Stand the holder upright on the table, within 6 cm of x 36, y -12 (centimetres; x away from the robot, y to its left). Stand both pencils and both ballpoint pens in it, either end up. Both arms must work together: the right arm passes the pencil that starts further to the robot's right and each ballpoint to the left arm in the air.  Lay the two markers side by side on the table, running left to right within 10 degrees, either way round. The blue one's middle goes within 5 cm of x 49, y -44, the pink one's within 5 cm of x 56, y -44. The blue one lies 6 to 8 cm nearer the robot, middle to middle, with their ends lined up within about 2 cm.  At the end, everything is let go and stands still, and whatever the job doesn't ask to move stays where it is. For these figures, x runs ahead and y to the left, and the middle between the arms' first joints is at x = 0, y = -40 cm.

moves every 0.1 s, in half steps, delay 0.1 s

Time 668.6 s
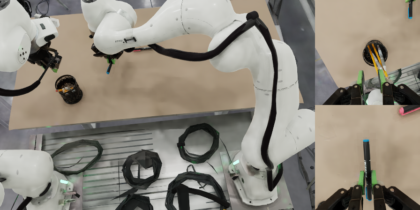C563 R447738420500600500598500482010e551644367 L403697382498599514597505477026e391625253

L499478494500500500540
L501478494500500498540
L501472494500500498540
L501478492498500500540
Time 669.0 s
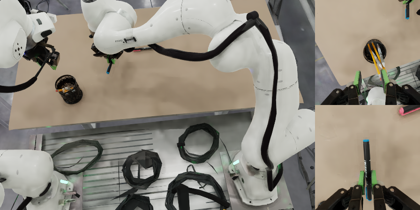C563 R447738420500600500598500482010e551644367 L403691382498599514597505477040e390626252

L501484494498500500536
L501486496500500500528
L499486496500500500520
L499486494500500500513
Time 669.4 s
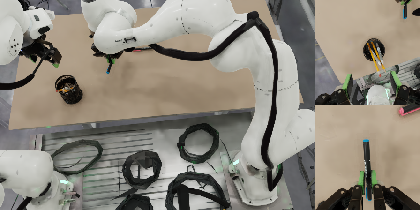C563 R447738420500600500598500482010e551644367 L403688381498599514597505477071e390626252

L499486496500500500505
L501492496
hold
hold
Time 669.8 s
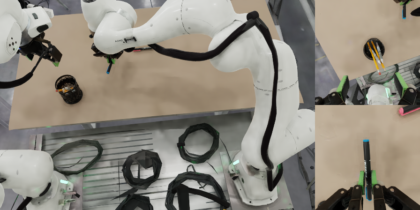C563 R447738420500600500598500482010e551644367 L403686381498599514597505477080e390626252

hold
R510502502500510500491
R520502503500520500491
R531502507500528500491
R537500508500534500491
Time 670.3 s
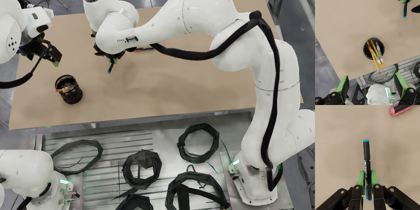C563 R450738420501600500596499472010e553642367 L403686380498599514597505477079e390627251

R539502508500536500491
R540502506500536502491
R538504506502536502491
R540502506502536500491
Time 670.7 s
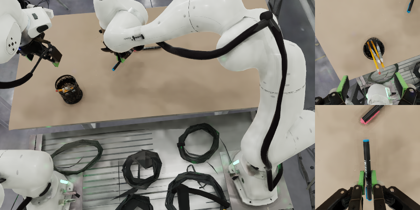C563 R458738422501600499585499448010e557638364 L403686380498599514597505477079e390627251

R538502506500536500491
R537502508500536502491
R539502510500536502491
R539502508500536500491
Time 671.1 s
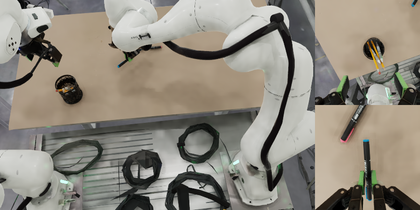C563 R466739424501600500568499427010e560634361 L403686380498599514597505477079e390627251

R538500506500536500491
R537502508500536502491
R539502508502536502491
R537502508502536500491
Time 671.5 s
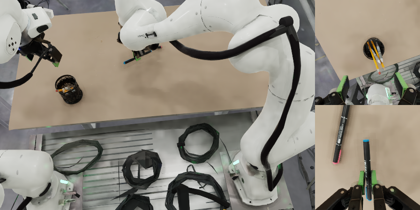C563 R475739425500600499545499411010e563630358 L403686380498599514597505477079e390627251

R536502505500536500491
R537502508500536502491
R535516509500532502491
R529528506500528500491
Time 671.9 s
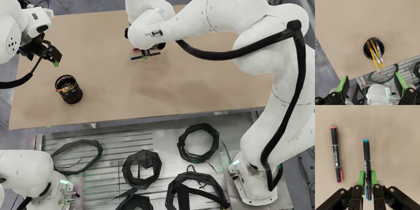C563 R483740427500600499520499402010e566628356 L403686380498599514597505477079e390627251

R510540502500514500491
R499540504
R496528501
R499512504
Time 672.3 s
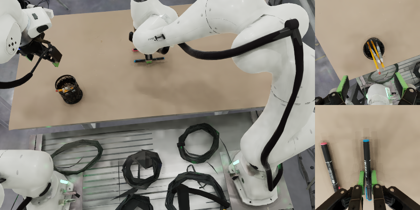C563 R485747427501600499512499401010e566628357 L403686380498599514597505477079e390627251

R499500504502502500521
R500502502502502500521
R500502502500500500520
R500500502500500500512
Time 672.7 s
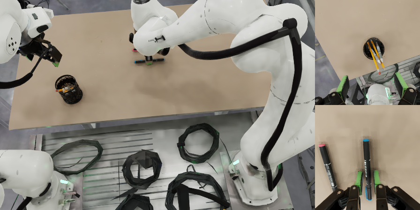C563 R486748427500600499511499401022e565629357 L403686380498599514597505477079e390627251

R500474502
R500450502
R507424493
R510420485
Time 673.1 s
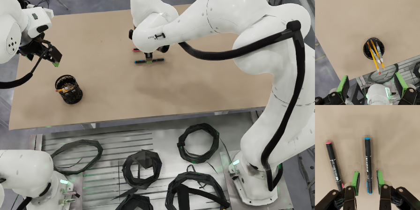C563 R486742428501600500511500401030e566627355 L403686380498599514597505477079e390627251

R517430478
R522438473
R527450470500500502540
R527454470500500502540
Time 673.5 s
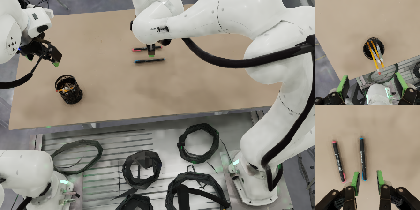C563 R490727423501600500511500401032e570621345 L403686380498599514597505477079e390627251

R529458470500500500540
R527458470498500500539
R515474480498500502531
R505492493500500502523
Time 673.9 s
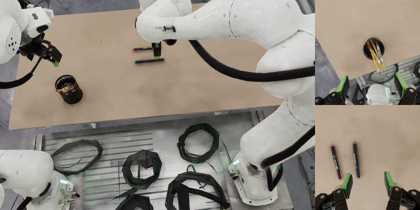C563 R495718418501600500511500401061e574618336 L403686380498599514597505477079e390627251

R498506502500500500515
R497504504500498500507
hold
hold
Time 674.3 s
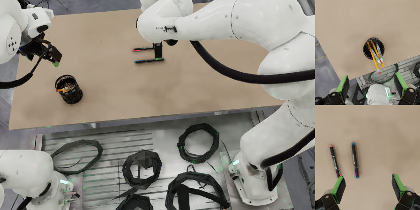C563 R495718417501600500511500401081e575617335 L403686380498599514597505477079e390627251

hold
hold
hold
hold
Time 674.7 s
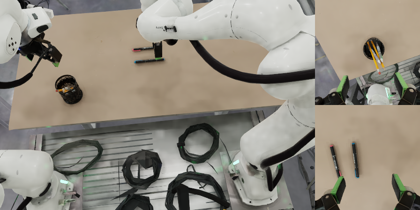C563 R495718417500600500511500401081e575617335 L403686380498599514597505477079e390627251

hold
hold
hold
hold
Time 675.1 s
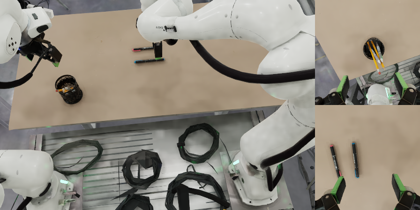C563 R495718417500600500511500401081e575617335 L403686380498599514597505477079e390627251

hold
hold
hold
hold
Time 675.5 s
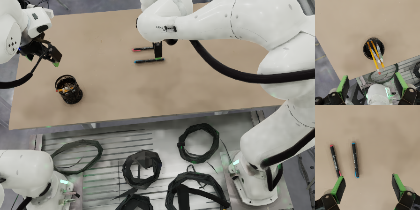C563 R495718417500600500511500401081e575617335 L403686380498599514597505477079e390627251

done
